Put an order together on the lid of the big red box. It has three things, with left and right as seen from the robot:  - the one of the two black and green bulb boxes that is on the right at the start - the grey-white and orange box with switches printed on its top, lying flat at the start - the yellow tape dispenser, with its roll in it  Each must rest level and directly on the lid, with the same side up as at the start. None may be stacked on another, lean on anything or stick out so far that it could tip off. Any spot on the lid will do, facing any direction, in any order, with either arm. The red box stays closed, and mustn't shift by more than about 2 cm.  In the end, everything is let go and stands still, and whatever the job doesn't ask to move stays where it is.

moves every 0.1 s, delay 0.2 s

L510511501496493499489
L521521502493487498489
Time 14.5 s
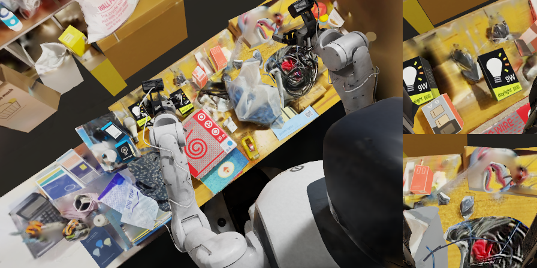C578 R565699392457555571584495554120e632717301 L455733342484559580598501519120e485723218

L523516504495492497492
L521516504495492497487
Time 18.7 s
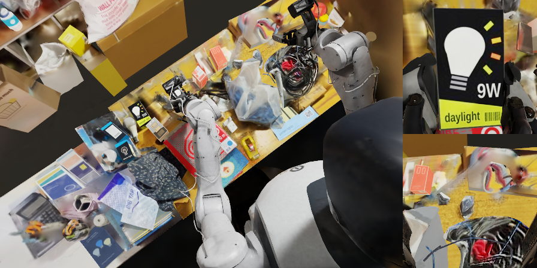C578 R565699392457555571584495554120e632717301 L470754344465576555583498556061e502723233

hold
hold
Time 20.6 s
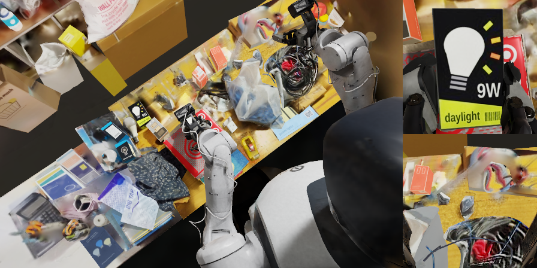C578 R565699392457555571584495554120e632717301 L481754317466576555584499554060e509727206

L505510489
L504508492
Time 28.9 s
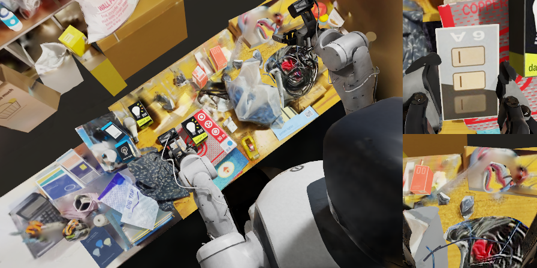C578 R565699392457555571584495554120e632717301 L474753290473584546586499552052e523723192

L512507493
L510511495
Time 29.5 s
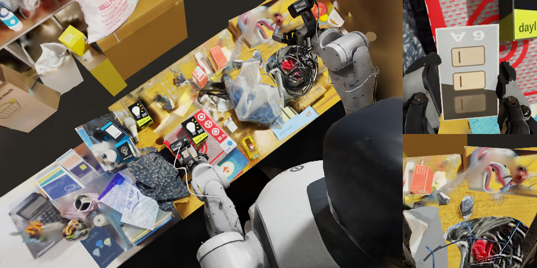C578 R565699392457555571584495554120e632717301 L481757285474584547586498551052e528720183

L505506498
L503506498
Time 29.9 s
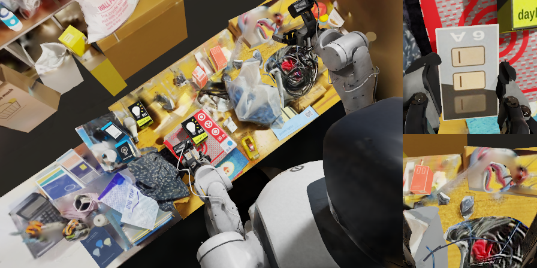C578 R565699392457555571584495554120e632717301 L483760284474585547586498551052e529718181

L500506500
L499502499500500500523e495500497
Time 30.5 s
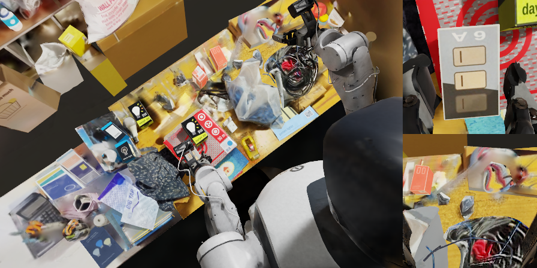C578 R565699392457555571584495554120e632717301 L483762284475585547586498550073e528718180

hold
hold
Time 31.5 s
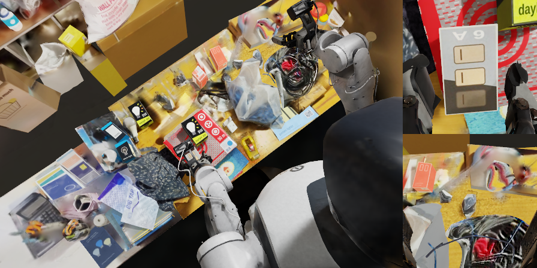C578 R563702386453557568580496559115e633718298 L483756284475584548587498549073e527718180

R497511480498494498495e528493498 L489485511503504501500
R496514473498492497495 L480486520504507502500
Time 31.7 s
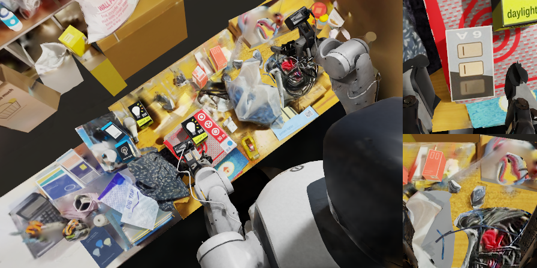C578 R562704381450558564577497563115e637718297 L483751284475583550588498548073e526719180

R493517467497490498500 L472484523505507504500
R496511479498494499500e520494496 L482490514503504502500e493507515
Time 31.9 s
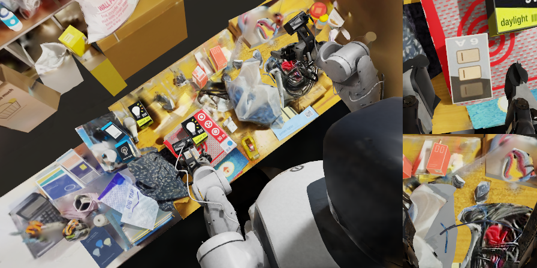C578 R561706376447560560573496568111e641717296 L481748288477581553591497542073e523721183

R497510481498495499495e523490499 L481493514503504502500e493506516
R496513473498492497495 L477493520504506501500
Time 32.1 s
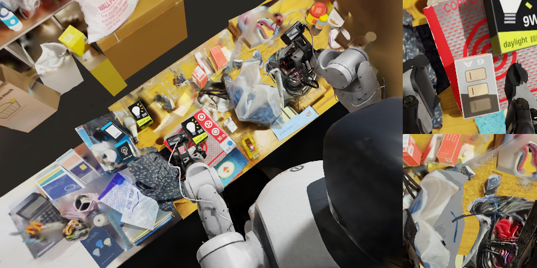C578 R559709371444561556570498572110e645716295 L476745291477579556592499539073e520722186

R493516467497490497500 L470490524505506503500
R496511479498494498500 L479493515503503502500
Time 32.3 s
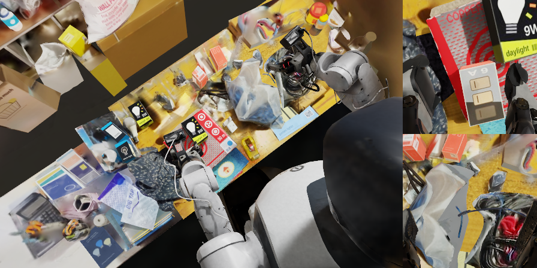C578 R558711366442563553566497575106e648715294 L473744295481578560594497534073e518724190

R496511479498495498494e518490499 L480494515503504501500
R494514472498494498494e522487499 L477493521504507501500
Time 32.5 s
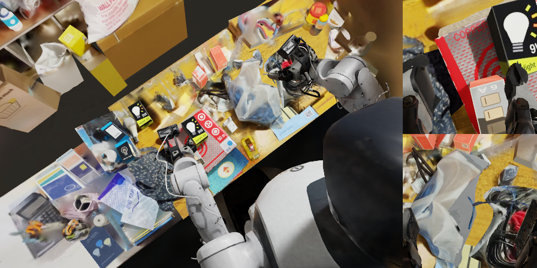C578 R557713361441564549562498579106e651715293 L468743298481576562595498531073e514725193

R494517467498492497500 L470490524505506503500e465502515
R496511478498495498500 L480493515503503502500e473500507
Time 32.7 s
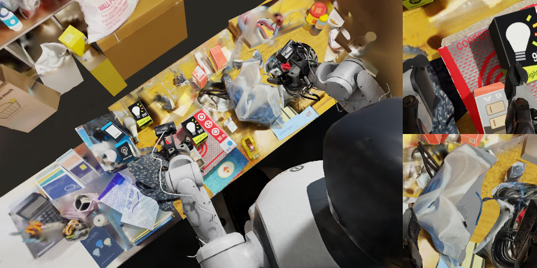C578 R556716356439565546559498581101e654713292 L465742302485574565597498526073e509726196

R496510478498497498495 L490497505
R494514471497496498495e511493498 L498499501
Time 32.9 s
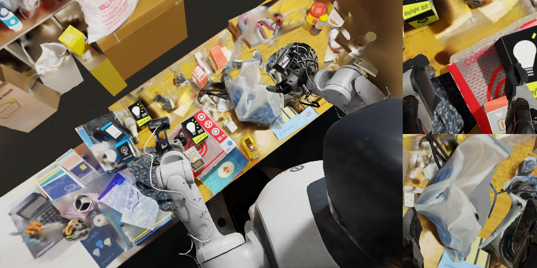C578 R555718351438567542555498583101e656712291 L460740306485572567597499523073e504726197

R493517465497495498500e513492498
R497511479498497498500
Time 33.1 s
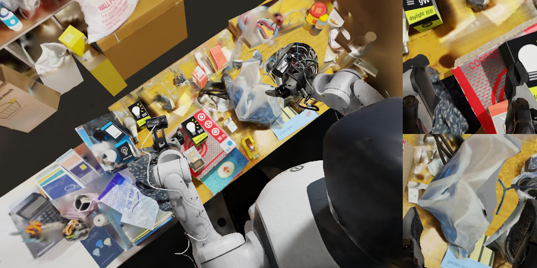C578 R553721346438568539553500585096e658712291 L460740306485572567597499523073e503726198

R496511479498498498495 Le490498495
R494513473498498497495 Le488498494
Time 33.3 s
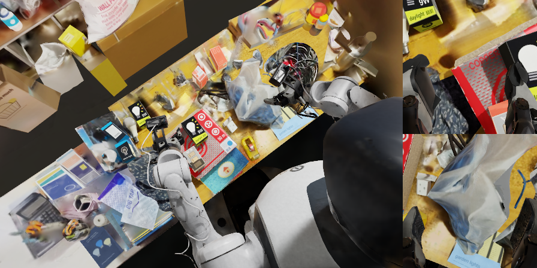C578 R552723341438569537551500586096e659711290 L460740306485572567597499523073e502726197

R492516464497497497500e503498499
R495509478498498499500e505494503
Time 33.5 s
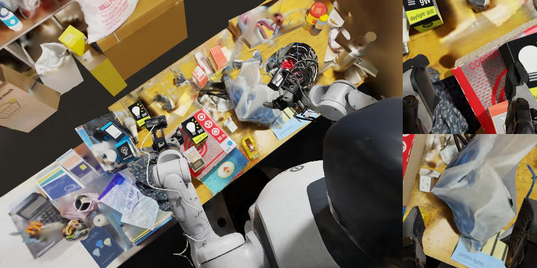C578 R551726336440571536551500586092e659711290 L459740306485572567597499523073e500726197

R496509480499499499495
R494512473498500498495 Le491498495
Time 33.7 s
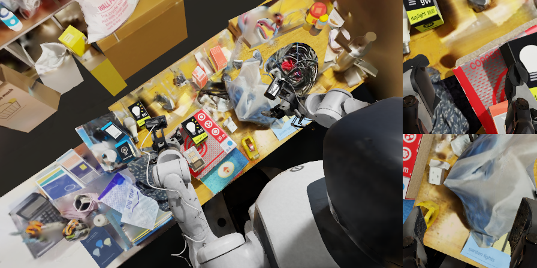C578 R550728330440573533549501587092e660711290 L460740306485572567597499523073e500725196

R492516464496499497500 Le489497494
R494510477
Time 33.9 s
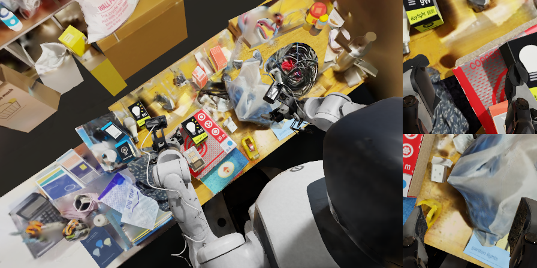C578 R549731326441574533550501587087e660711289 L460740306485572568597498523073e498725195

R494509477498500499494e499499504
R494512472498502499494e497500504
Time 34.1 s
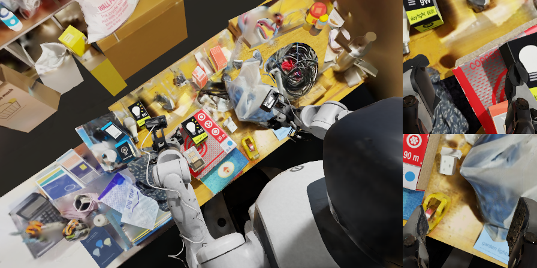C578 R548733321442575531549502587087e659712289 L460740306485572567597499523073e497725195

R493515466497501498500
R495509478 Le489497495
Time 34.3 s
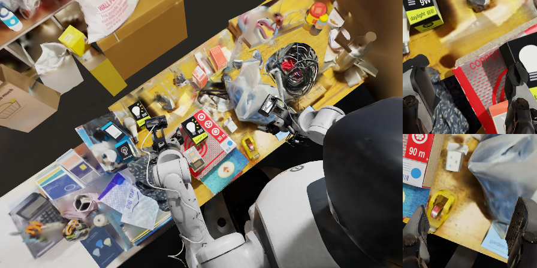C578 R547736316443576532552503586082e658713289 L460740306485572567597499523073e497725195

R494510478498500499500 Le487496494
R493515473498502498500
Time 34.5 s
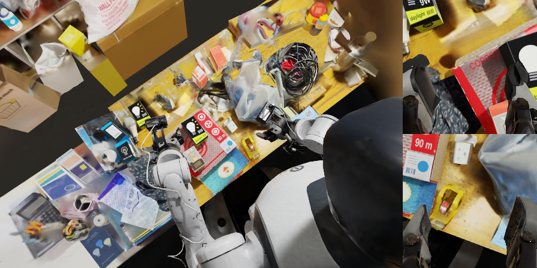C578 R546738311444577530552504585082e657714289 L460740306485572568597498523073e495724194

R492519464496502498500e487511495
R495512478497501499500e492506498
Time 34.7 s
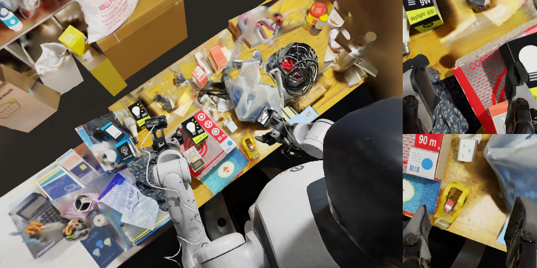C578 R545740307446578531554503584082e655715288 L460740306485572567597499523073e494724193

R496519488498504499494
R496527493499510499494 Le490496495
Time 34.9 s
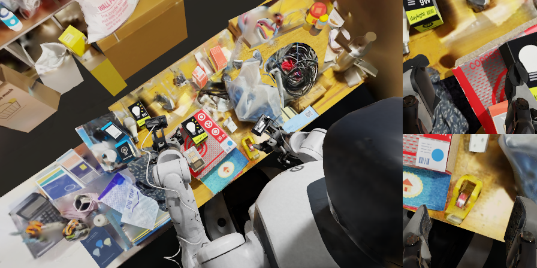C578 R544744301447580530555505584082e653717286 L460740306485572567597499523073e494724193

R496531487498509499500 Le488496494
R497520490499505499500e494513473
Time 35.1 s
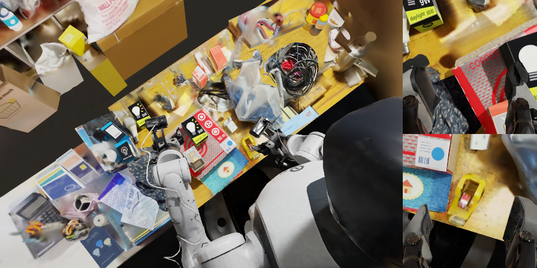C578 R544748301450580534561505579077e651719284 L460740306485572568597498523073e492723192

R499517496499505499500e495512471
R499517499498507500500
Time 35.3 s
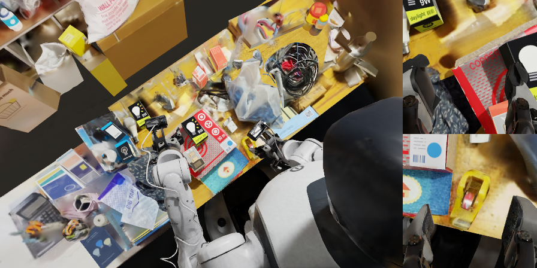C578 R543753299452580536564504577076e650721280 L460740306485572567597499523073e491723192

R500516500499506500500
R499512500500505500500e496507475 Le490496496
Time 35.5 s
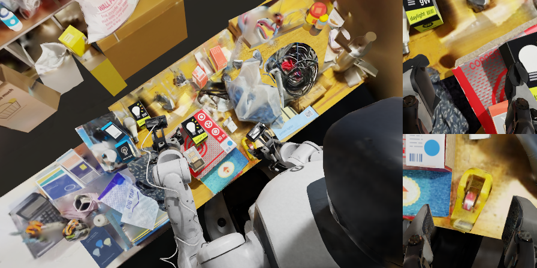C578 R543756299453580537568505573076e649723275 L460740306485572567597499523073e491723192

R500510500500504500500e495508471 Le488495495
R500509498498504500500
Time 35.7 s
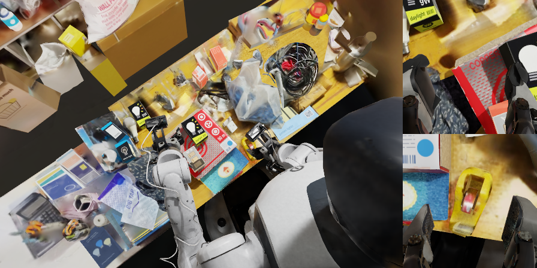C578 R543758300455580539570505571076e649724271 L460740306485572568597498523073e489722191

R500508500499503500500
R500508501500503500500e496504479
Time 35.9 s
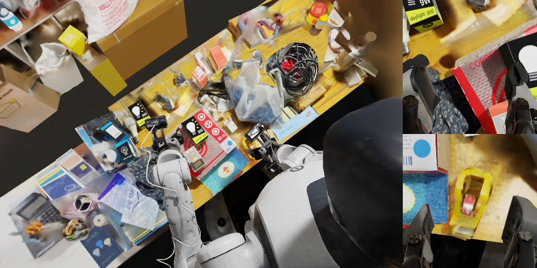C578 R543760299456580540572506569076e648726267 L460740306485572567597499523073e488722190

R500508501500503500500e495504474
R500507499 Le491496496
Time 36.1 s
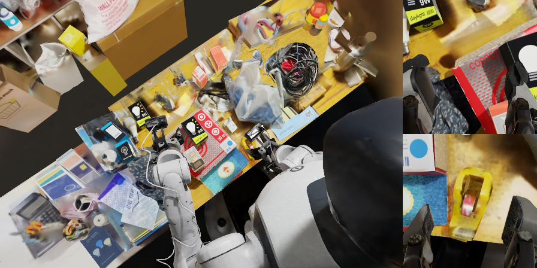C578 R543761300456580541573505568076e647726264 L460740306485572567597499523073e488721190

R501503500 Le491496496
Re498501494
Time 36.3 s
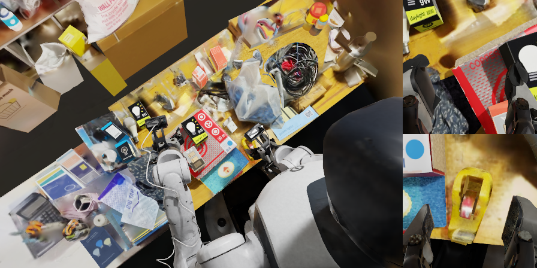C578 R543763300457580541574506567076e647727261 L460740306485572568597498523073e487721190

Re498501494
hold
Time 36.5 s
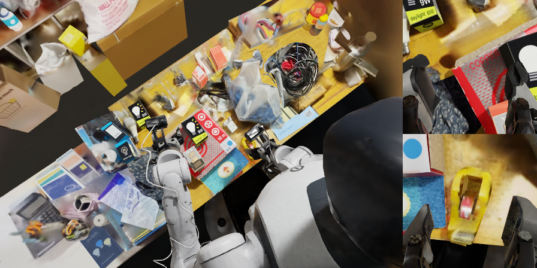C578 R543763300457580541574505567076e646727259 L460740306485572567597499523073e485720189

hold
hold
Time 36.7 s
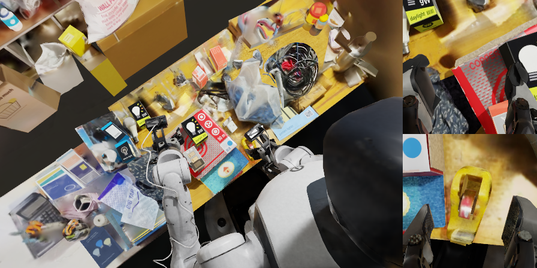C578 R543763300457580541574506567076e646727259 L460740306485572567597499523073e485720189

R498505493498504504500
R496509486495507507500
R498520489495504504500
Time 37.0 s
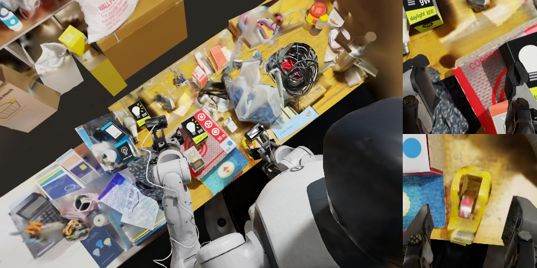C578 R542763300455579542576508565076e647727257 L460740306485572567597499523073e485720189

R498526500e494500477
R500523503e493500479
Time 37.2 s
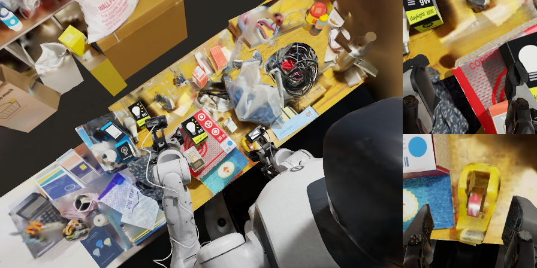C578 R542766297454579540577514562076e647726253 L460740306485572567597499523073e485720189

R501517500
R501508499499501500460
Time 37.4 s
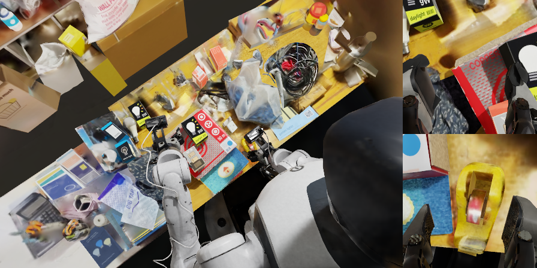C578 R541771298454579541577513562076e646726250 L460740306485572567597499523073e485720189

R501503499499501500460
R500501499500500500467
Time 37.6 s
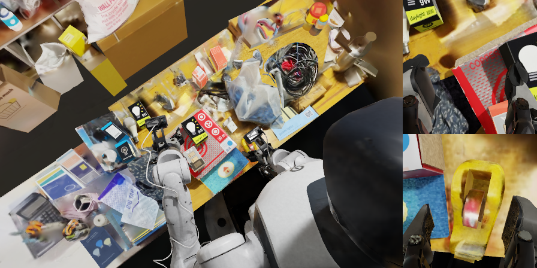C578 R542773298454579540578513562063e645726248 L460740306485572567597499523073e485720189

R500501499500500500478
R500501499500500500478
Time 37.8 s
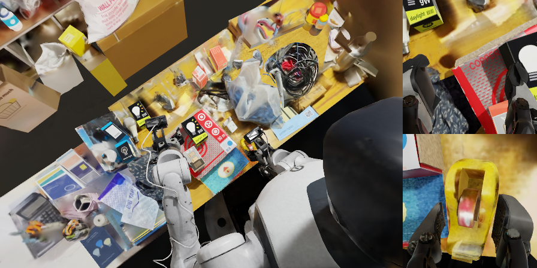C578 R542773298454579541578514561052e645726248 L460740306485572567597499523073e485720189

R500501499500500500479
R499485497
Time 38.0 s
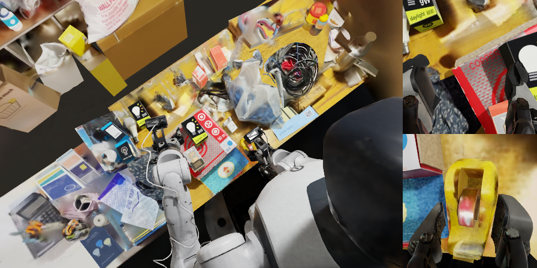C578 R542773298454579541578514561051e645726248 L460740306485572567597499523073e485720189

R498469495499499500490
R495459497500491501482
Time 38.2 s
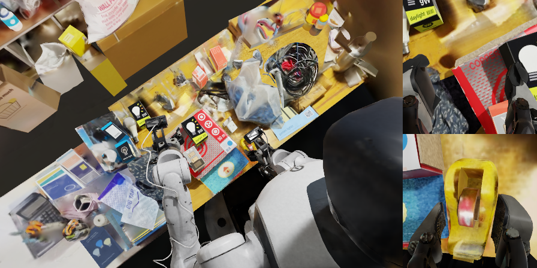C578 R542772297455580540578513561048e645727248 L460740306485572567597499523073e485720189

R495458501501486501482e502501517
R493467502502484501482e500502520
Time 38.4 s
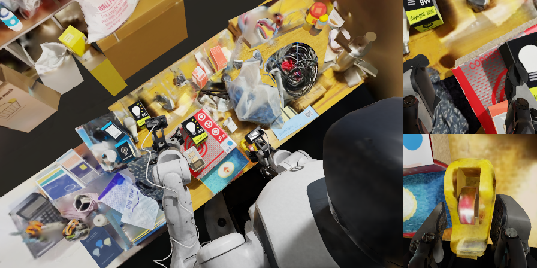C578 R541764296453580537575514565048e645727250 L460740306485572567597499523073e485720189

R490475503502483502490
R489481503501483501490
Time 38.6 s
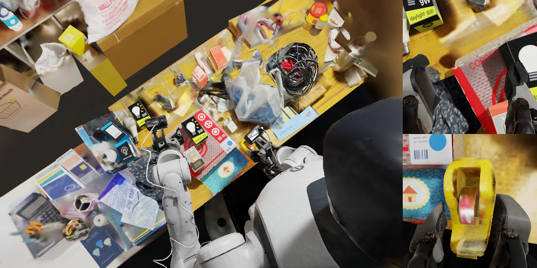C578 R539757295448580531566514574048e646727254 L460740306485572567597499523073e485720189

R488482504501484500490
R493489504501491500490
